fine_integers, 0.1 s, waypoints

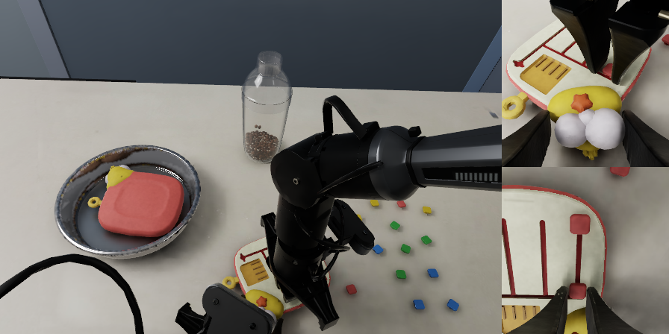R 204 -64 35, -5 0 -100, -90 -43 4, 12. L 169 -20 23, 73 -42 -54, -50 -87 -1, 56. Camera 0 7 509, 68 -2 -73, 3 -100 4
20437,-6448,3544,26367,-16583,-656,1249,16949,-2015,2299,24748,-6669,13602,5578

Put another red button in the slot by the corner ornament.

20561,-6495,3693,26526,-16638,-607,0,16978,-2020,2348,24763,-6612,13600,1591
